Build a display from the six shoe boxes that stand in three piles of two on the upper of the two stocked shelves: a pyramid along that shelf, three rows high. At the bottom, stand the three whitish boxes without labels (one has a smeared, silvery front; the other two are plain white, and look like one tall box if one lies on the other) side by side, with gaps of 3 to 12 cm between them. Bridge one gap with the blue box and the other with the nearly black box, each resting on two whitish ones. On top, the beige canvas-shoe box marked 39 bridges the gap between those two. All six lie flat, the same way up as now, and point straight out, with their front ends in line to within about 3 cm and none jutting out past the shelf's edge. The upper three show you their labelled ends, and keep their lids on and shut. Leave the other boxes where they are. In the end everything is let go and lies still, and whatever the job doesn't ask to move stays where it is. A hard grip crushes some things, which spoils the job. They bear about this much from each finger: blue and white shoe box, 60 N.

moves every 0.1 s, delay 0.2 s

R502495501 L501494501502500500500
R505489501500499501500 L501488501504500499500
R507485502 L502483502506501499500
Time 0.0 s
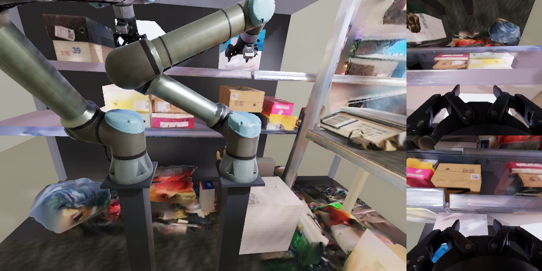C521 R543489491494553585401505490087 L414494480497588548400500493087

R507484502500498502500 L502482502506501499500
R506485502 L502482502506501500500
R507484502501498502500 L502482502506500499500
R507485502 L502482502506500499500
R507485502501499502500 L502483502505500499500
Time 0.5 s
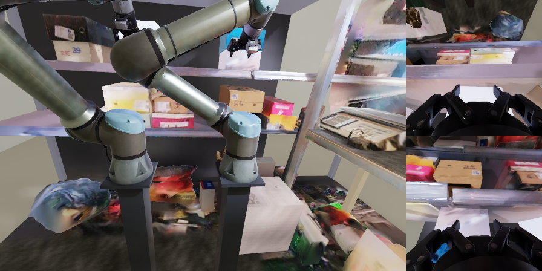C521 R545483491491553585401503488087 L415487480498584555400501494087

R506485501 L502483502505501500500
R507485501500498502500 L502483501505501500500
R508485502 L502482501506501499500
R508485502 L502481501506501499500
R507485502501499501500 L501482502506500499500
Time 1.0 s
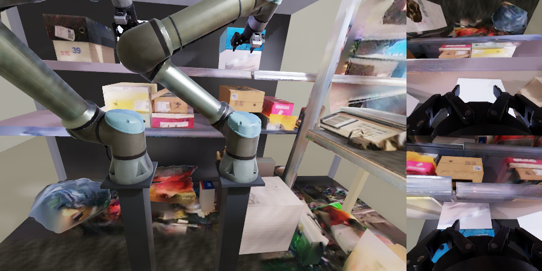C521 R548477492488552585401501486087 L416480481499579561400503495087

R506485501 L501482502506501499500
R507485501501498502500 L502482502506501499500
R507485501 L502482501505501499500
R508485502500498502500 L502482501505500500500
R507485502 L501483501505500500500
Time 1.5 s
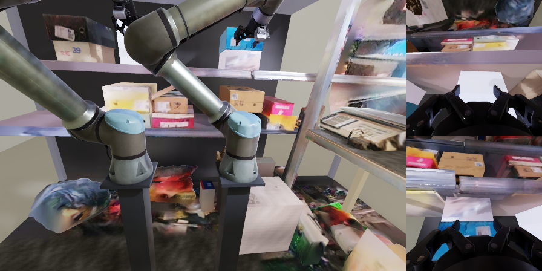C521 R551471493485551585401499484087 L417472482501573568400505497087

R507485501501498502500 L502482501506501500500
R507485501 L502482501506501499500
R508485501 L502481501506501499500
R507485501500499501500 L502482502506501499500
R507485501 L502482501506501500500
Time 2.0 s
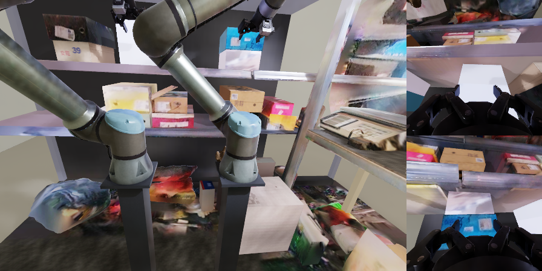C521 R554464493482550585402497481087 L418465482502568574400505498087

R507486501501498502500 L502483501505501500500
R507486501 L501483501505501500500
R507485501 L501482501505501499500
R508485501501499501500 L502483501506501499500
R508485501 L502482501506501499500
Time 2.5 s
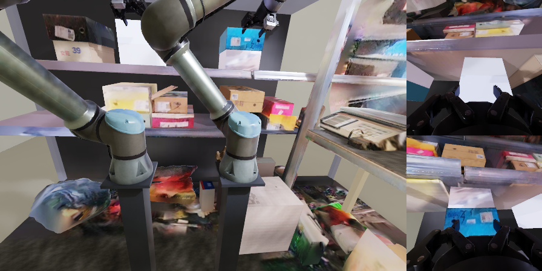C521 R556458493480549585402495479087 L419457483504561579400506500087

R508485501501498502500 L502482501506501500500
R507485501 L501483501505501500500
R507485501501499502500 L502482501505501500500
R507486501 L501483501505501499500
R506489501501499501500 L502486501505500500500
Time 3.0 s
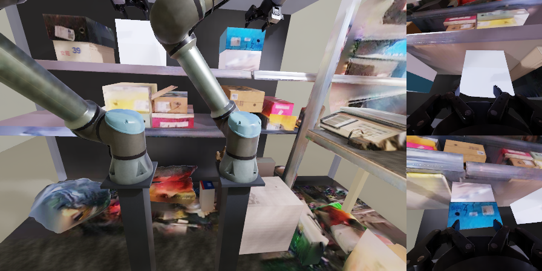C521 R559451494477547585403493477087 L420450484506554584400507503087

R505492500 L501489500504500500500
R503495500 L501494500
R502497500 L499498500
hold
hold
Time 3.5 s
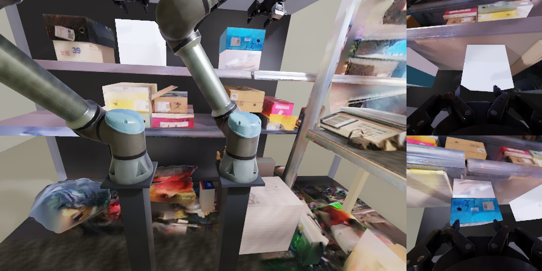C521 R561447494475546585403492476087 L420445484506549587400507504087

hold
hold
R495500501499501502500 L499500500499499498500
R489501502497502504500 L497501500499498497500
R483501502496502505500 L496501500499497495500
R482502501496502504500 L496502500499497496500
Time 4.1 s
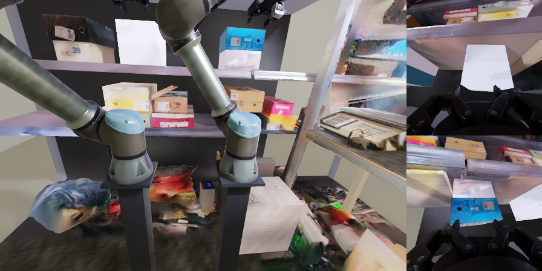C521 R560447494475547585403491477087 L420445484506550587400508503087

R482502501497502504500 L497502500499497495500
R483502502497503504500 L497502499499497496500
R484501502497503505500 L497501499499497496500
R484501500497503504491 L497501499499497496491
R483502499497503504491 L496501499499497496491
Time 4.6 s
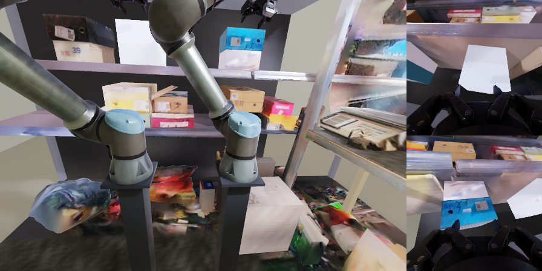C521 R553447495475549583403483481087 L418445484506551586401515498087

R483502499497503504491 L496501499499497495491
R483502499497503505500 L496501500499497495500
R483501499497503504500 L497501499499497495500
R482501498497503504500 L497501499499497496500
R482501499497503504500 L497501499499497496500
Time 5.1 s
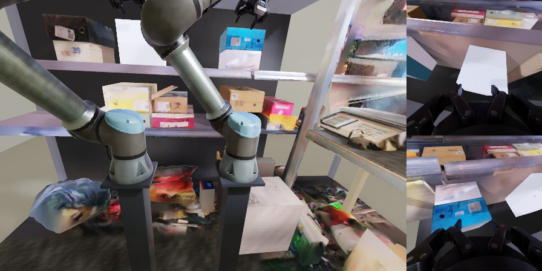C521 R546448495476551582404476487079 L417446484505552585403522493078

R484502499497503504500 L496500499499497496500
R484502499498503504494 L496501499499497496493
R484502498498503504494 L496501499499497496493
R483501497498504505494 L496501499499497495494
R483501497498504505500 L496502500499497495500
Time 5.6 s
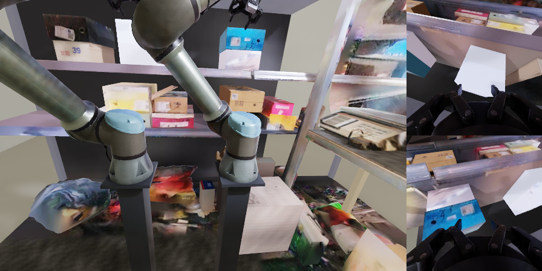C521 R539448495476553581405469493075 L415446483505552585405528488075

R483502497498504504500 L496501500499497495500
R483502498498503504500 L496501500499497496500
R482502498498503504500 L496501499499497495500
R484501498498503505500 L497501499499497496500
R484502498498503505500 L496501499499497495500
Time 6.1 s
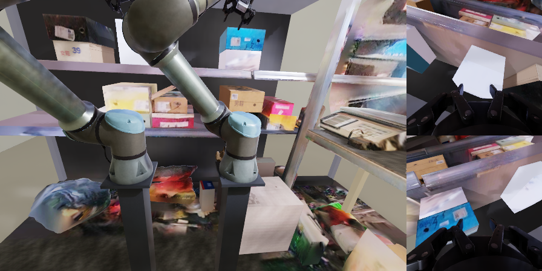C521 R531448494477554581407463499072 L413447483505553584408534483071

R484502498499503505500 L496502500499497496500
R483503498499503505500 L495502500499496495500
R483502498499503505500 L496502500499496495500
R483502499498502505500 L496502501499496495500
R483502499498502505500 L496502500499497495500
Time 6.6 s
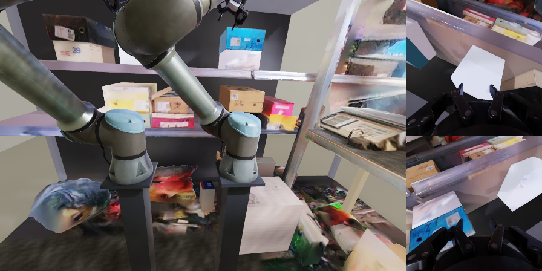C521 R524449493477554581411455504072 L412447483504554584411541478071

R484503498498503505500 L496501500499497495500
R484504499499503506500 L495501500499497495500
R484503499499503506500 L495502500499496495500
R483503499499502506500 L495503500499496494500
R483503498499502506500 L495502500499496494500
